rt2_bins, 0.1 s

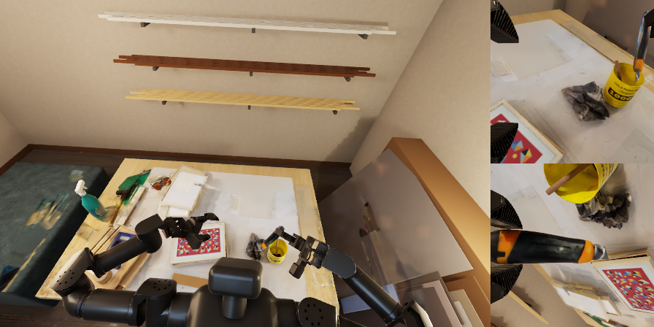R 371 -195 264, 62 52 -58, 3 73 69, 43. L 388 135 245, 38 -64 -67, -60 39 -70, 93. Camera -122 -14 1241, 70 1 -71, 5 -100 4

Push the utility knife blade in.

0 128 129 131 121 114 144 255 128 129 128 129 128 128 1
